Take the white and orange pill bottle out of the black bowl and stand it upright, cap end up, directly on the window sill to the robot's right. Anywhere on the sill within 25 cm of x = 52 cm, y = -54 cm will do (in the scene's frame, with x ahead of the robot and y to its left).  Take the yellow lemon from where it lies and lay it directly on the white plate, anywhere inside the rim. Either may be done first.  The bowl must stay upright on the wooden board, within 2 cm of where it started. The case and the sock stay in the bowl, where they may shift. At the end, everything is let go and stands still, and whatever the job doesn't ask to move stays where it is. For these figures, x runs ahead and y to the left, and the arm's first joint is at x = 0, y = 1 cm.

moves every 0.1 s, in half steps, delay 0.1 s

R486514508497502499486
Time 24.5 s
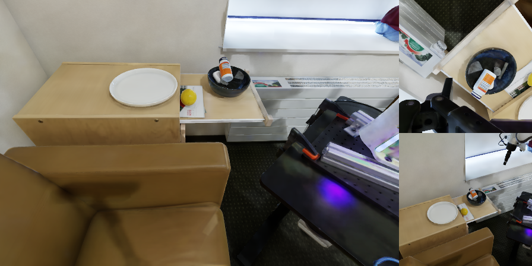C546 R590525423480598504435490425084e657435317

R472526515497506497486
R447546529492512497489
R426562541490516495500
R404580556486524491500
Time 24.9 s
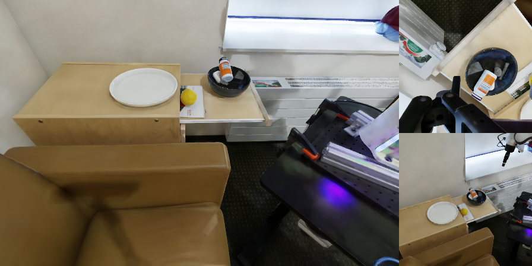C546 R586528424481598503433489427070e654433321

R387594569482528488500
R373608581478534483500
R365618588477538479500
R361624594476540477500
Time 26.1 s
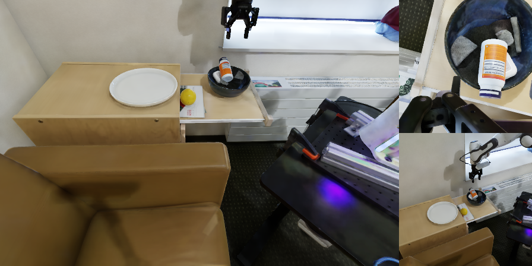C546 R539575449502598481405496470070e593449375

R455574528490518491500
R469556519493514494500
R477542513494510496500
R484522508495506498500
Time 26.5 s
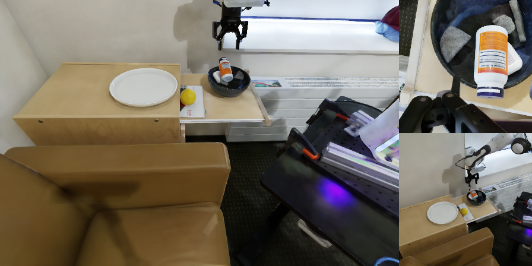C546 R534587452506597478403500477070e585459381

R485506506496506500500
R486498503496506501500
R488494502496504501500
R489494500496504501500
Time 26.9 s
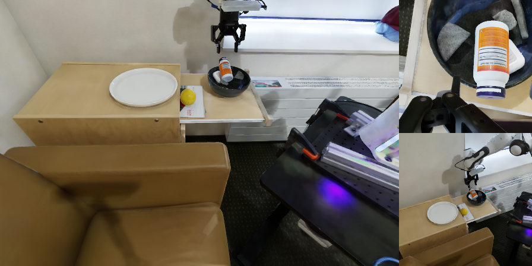C546 R533590453506597478403501477070e584462382

R491496499496504501500
R494498500
R496500501
hold
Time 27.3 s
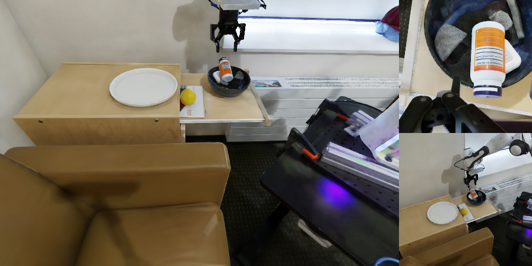C546 R532589453506597477402501479070e584462383

hold
hold
hold
hold
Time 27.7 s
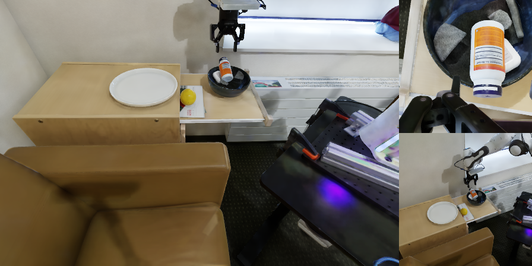C546 R532589453505597476402500479070e584463383

hold
R502516493
R504534488
R504552483
R506564483500502500500
R508566486
R508562488
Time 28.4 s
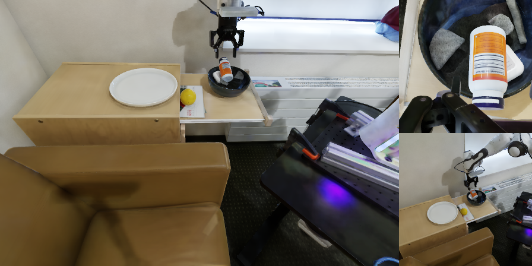C546 R532597450506596474402501480070e582466384

R507552491
R505544492
R504536494
R504532494505498502500
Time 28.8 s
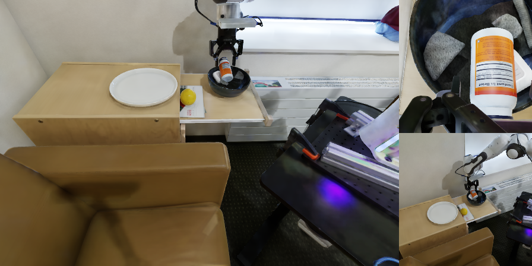C546 R533604449506596474402501481070e581469386

R505526496505498502500
R505522496
R506514498
R504508500
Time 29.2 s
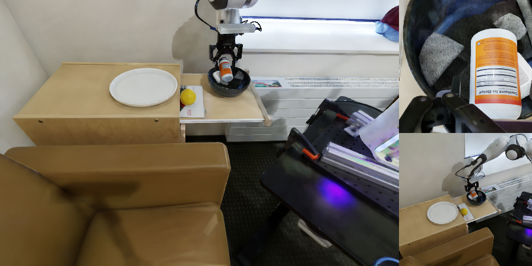C546 R533607448506596474402501480070e580470386

R504504500
R504502500
R504504500503498503460
R504504500503498503460
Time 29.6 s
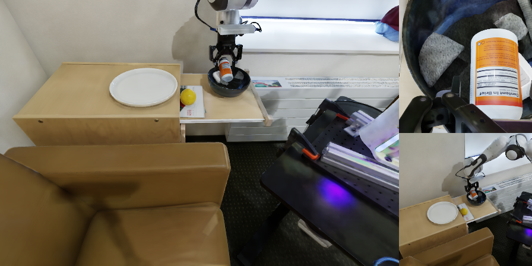C546 R533608448506597475402501481066e580471386

R506504498503498503460
R503502497503498503460
R503498497501498502460
R503498497501498502460
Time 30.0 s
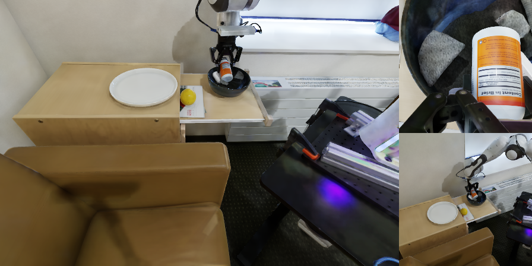C546 R533609449505597476402501481050e580470386

R503498497501498502460
R503498497
R503498497
R503498497
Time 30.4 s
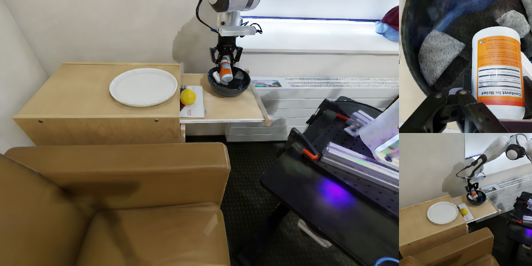C546 R533609448505597477402500480050e580470386

R503498497
R503498497
R501498497
hold
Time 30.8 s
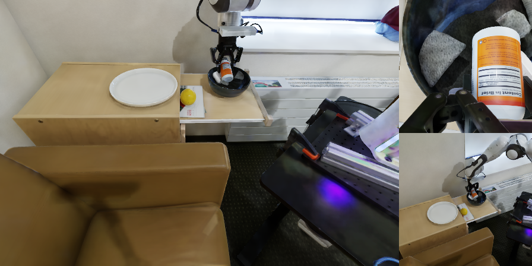C546 R533609448505597476402500480050e580470386

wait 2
R498476501
R498454501
R500422500503502497490
R501396497505502496490
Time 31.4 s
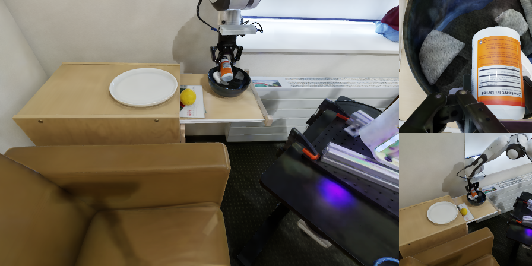C546 R532605448504597477402499480050e582467384

R519368510516506492490
R536352521527512486490
R576376552536516482490
R607408579544520481490
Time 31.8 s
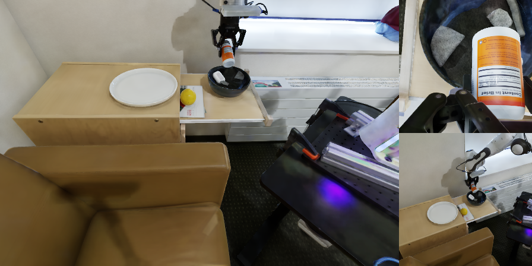C546 R534586453505599486401503483050e585458379

R631452606551522482490
R642482619554524486490
R640496624557524487490
R634498624560524488490
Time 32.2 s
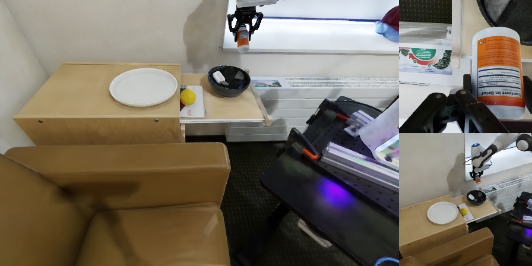C546 R552581468510599508401511495050e589451374

R627496625562524489490
R622494629563522491490
R617498631562520493490
R612498635562518493490
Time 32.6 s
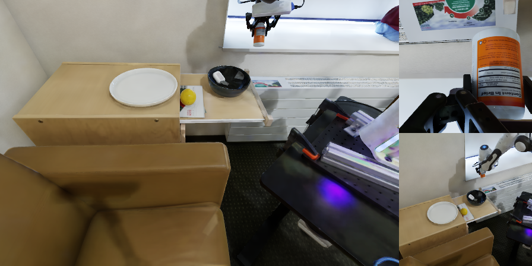C546 R574580486516592535401513512050e588452375

R605498633557516493490
R598498632555512494490
R584498624549510494490
R576498621545508495490
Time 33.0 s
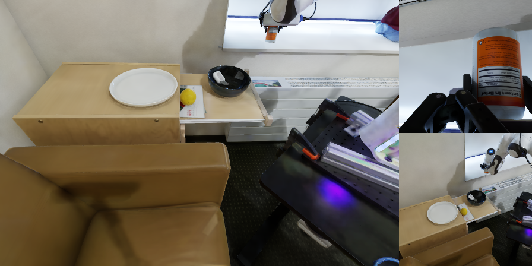C546 R593580502521580556403508524050e582461379

R567502618542506497490
R558504617538504498490
R548514608533502498490
R539522601530502499490
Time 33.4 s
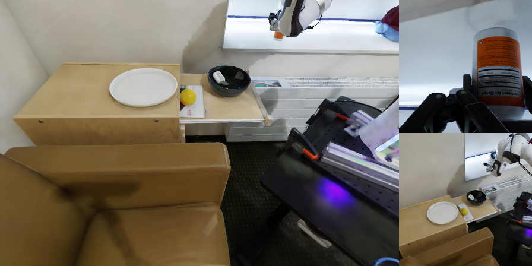C546 R606581514525569568405504531050e578473386

R524532585523500500490
R512540575518498497490
R495542560515496499490
R485542551510494498490
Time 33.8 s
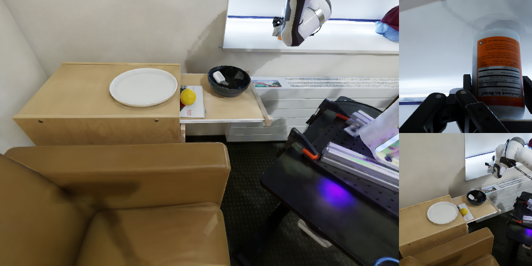C546 R615587523527562573406501534050e578485393

R477534541508494499490
R475526535507494502490
R474514533507494502490
R475512529504496500490
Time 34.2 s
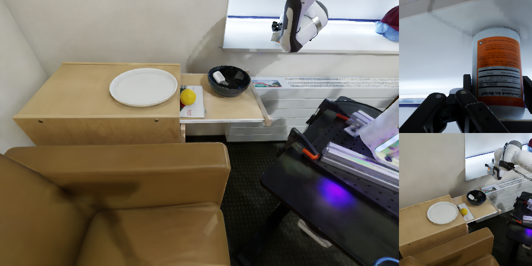C546 R615590524527561575406501533050e577491394

R476512526
R477512524
R476512522
R476512522
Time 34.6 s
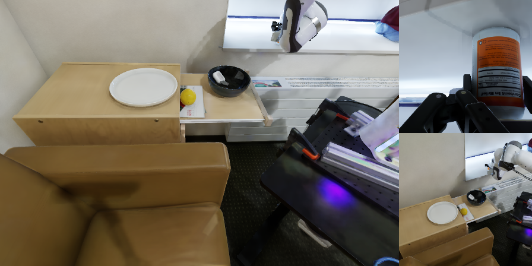C546 R615590525527560575406501533050e577491395

R480512521
R484512515
R492512507
R496512501
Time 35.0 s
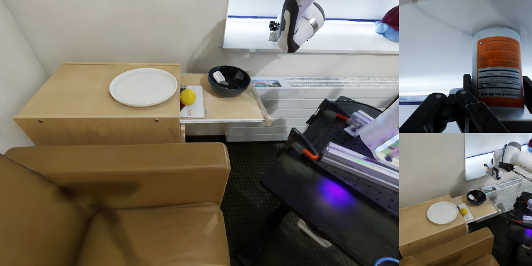C546 R613590528526559577405500532050e577493395

R499512496
R500512494
R502512493
R502512493
R502512493
R502512493
R502512493
R502512493
R501512491
R500506496498500501527
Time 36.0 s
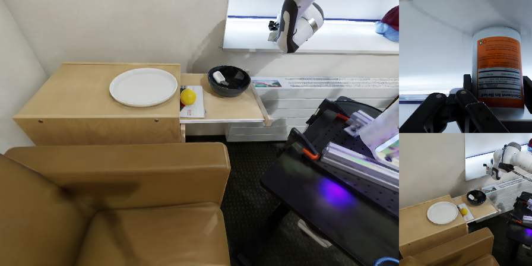C546 R612590529525559577405500531049e577494395

R499500498498500501527
R499500498498500501527
R503494501498500501519
R503484503498500501510
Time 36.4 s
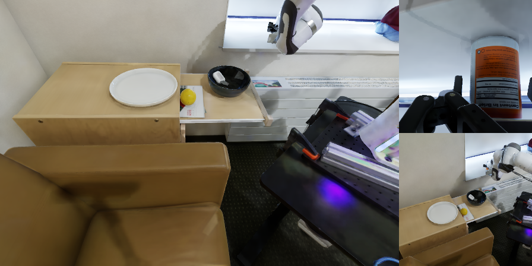C546 R612593528525559577405500531071e577495396

R505478502
R505478502
R504478500
R502480499
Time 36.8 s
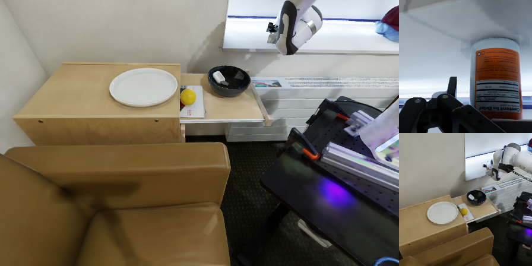C546 R612593529525559577405500531076e578496396

R501482497
R500486496
R502492493
R503496492
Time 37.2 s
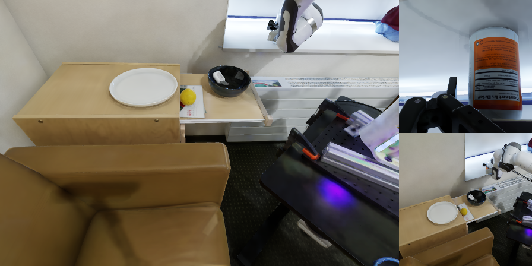C546 R612590530525559577405499531076e578494396

R503502490
R502504493
R500504494
R497504497
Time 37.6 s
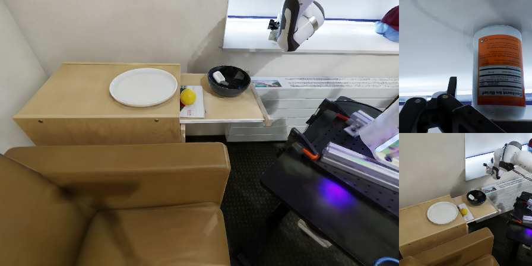C546 R613590529525560576405500531076e578493396

hold
hold
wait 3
R494486485502500499508
R489474472502500499508
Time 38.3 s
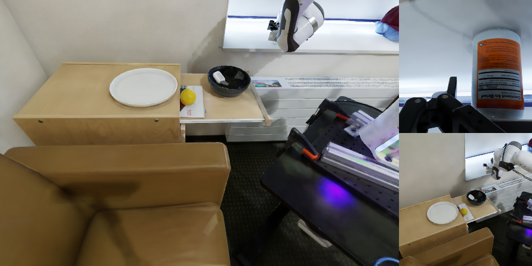C546 R612591528525560576405500531077e578492395

R479460446500500500506
R472446427
R458442402493498503500
R447440383487496505500
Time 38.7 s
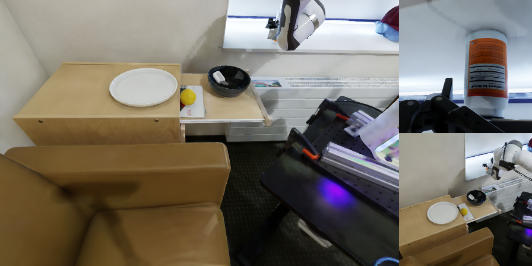C546 R608587522524561576405501530084e575487390

R428452367479494508500
R415464357474492510500
R403484353468492512500
R393498355465490514500
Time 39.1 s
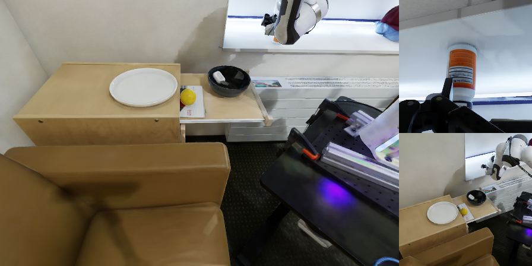C546 R595581505519568571403500525084e573472379

R390506358463488516500
R390506364463486516500
R394504369463486516500
R395504373463486516500
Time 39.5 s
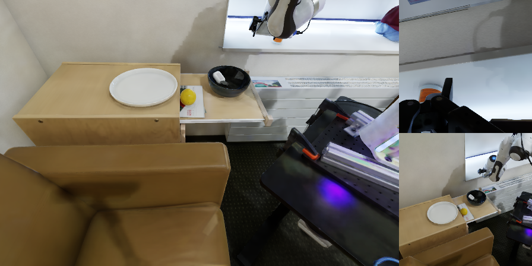C546 R575584484508580559402497518084e578458369

R396504375464486518500
R395506377464484518500
R400506380467484519500
R402506385467486519500
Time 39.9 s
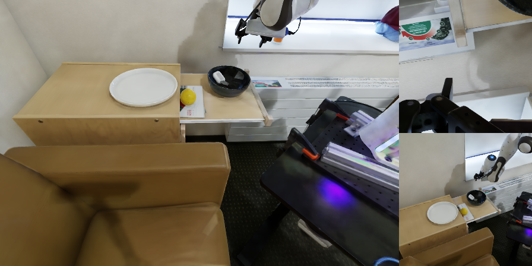C546 R554585463495590543401490509084e587448366

R404510385469486519500
R405516387468488517500
R405522387468488517500
R402526385468490517500
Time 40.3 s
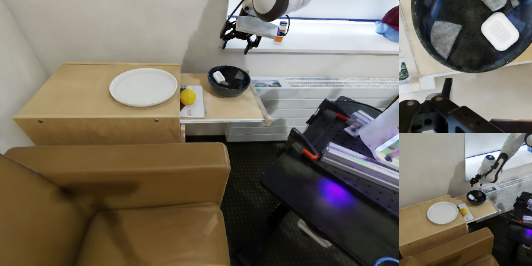C546 R533585441479595525402479498084e596444368

R405532391468492517500
R405538397470494516500
R412546412472496515500
R416558421473498514500
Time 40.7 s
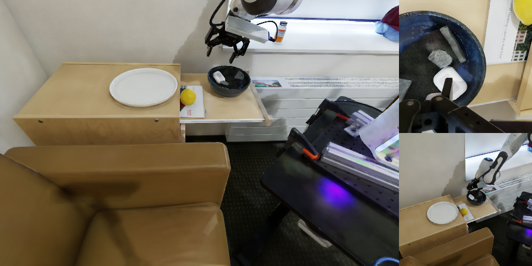C546 R519586425470595513405471492084e598444370

R424568437476500511500
R431572447478502510500
R440570461482504509500
R448568471484506508500
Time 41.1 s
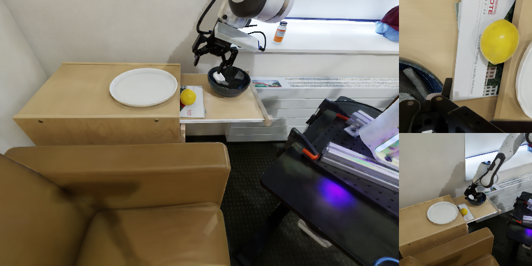C546 R507591410464593501407465488084e595448375

R459562483488508507500
R469556491490510506500
R481548501491512504500
R490542506492512501500
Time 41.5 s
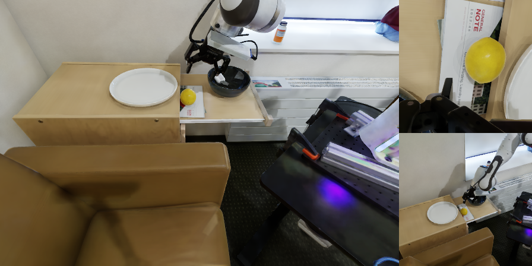C546 R502594406462592498408462487084e593451378

R495536510494512500500
R498532511494512500500
R500532511494512500500
R500532511494512500500
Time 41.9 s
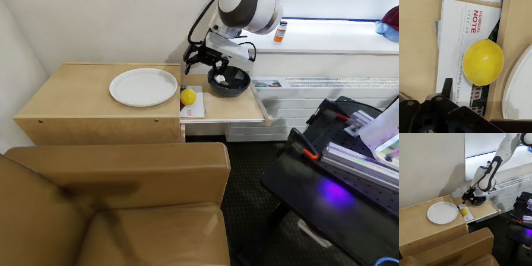C546 R501595406461592498408461488084e592453379

R499530509496510500500
R499524509497508499500
R500514506
R499504503
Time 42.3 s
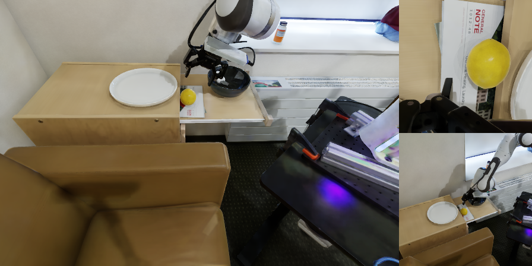C546 R501599407461592497408461493084e591455381

hold
R499494498
R501494497
R504494499
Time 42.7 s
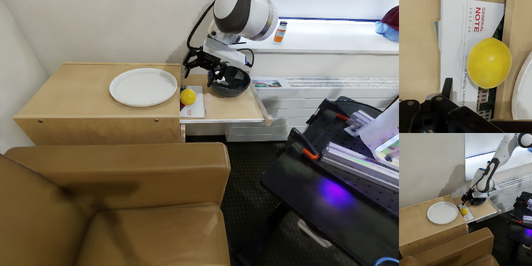C546 R500600408461592497408461494084e590456382

R504494500
R504494500
R504494499
R504494499
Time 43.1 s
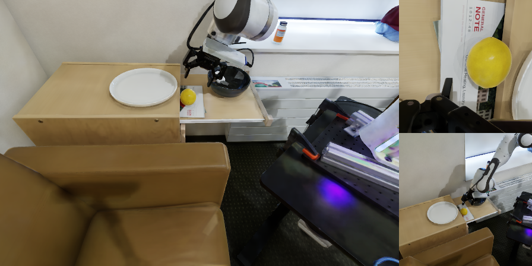C546 R500600408461592498408461494084e590456381

R505496496
R505498496
R507500495
R507500495
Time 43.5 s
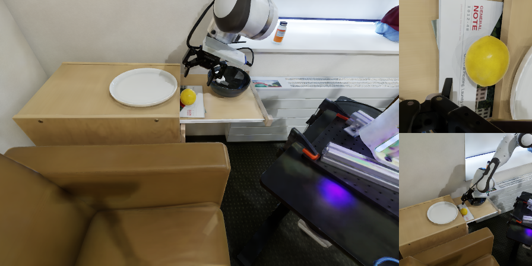C546 R500599408461592498408461494084e590455381

R505500496
hold
hold
hold
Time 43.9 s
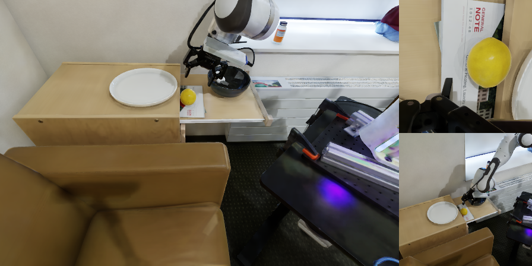C546 R501599408462592498408462494084e590455381

hold
R492518501498498501493
R483536500498498501493
R475554501498498501495
R467568502
R459572505
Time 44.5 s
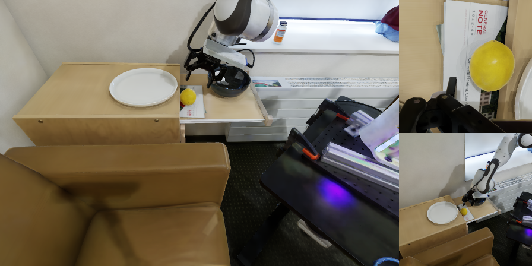C546 R501601407463593497407462494077e589457381

R456574508
R457568512
R460562513504500505500
R465556514504500505500
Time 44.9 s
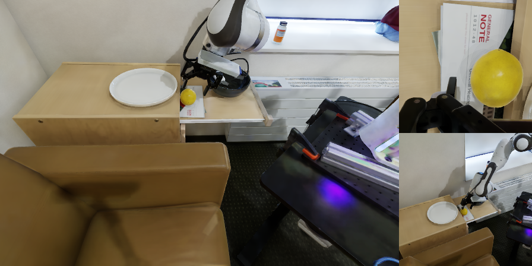C546 R498609406463593496407463495077e584463383

R466550513504500505500
R471542513
R473538513
R477530513
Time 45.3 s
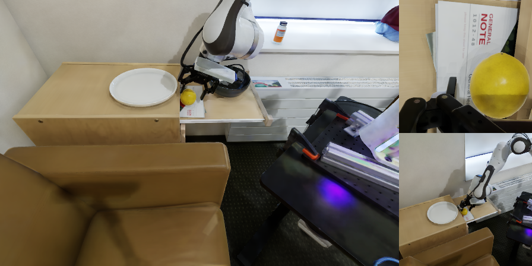C546 R496614406463593496407463495077e582467385

R479524512
R483520511
R483518511
R485518510
